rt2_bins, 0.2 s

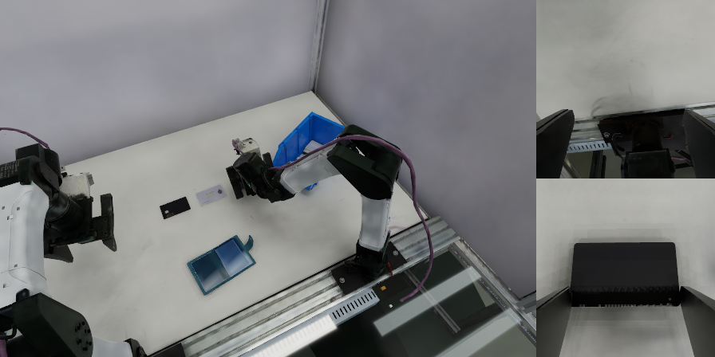R 385 -122 41, 82 -4 -57, -1 -100 6, 85. L 247 303 200, 16 -4 -99, -17 -99 1, 87. Camera -178 82 815, 56 -26 -79, -43 -90 0

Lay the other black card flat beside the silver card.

0 128 128 121 128 129 128 17 128 128 128 128 128 128 0
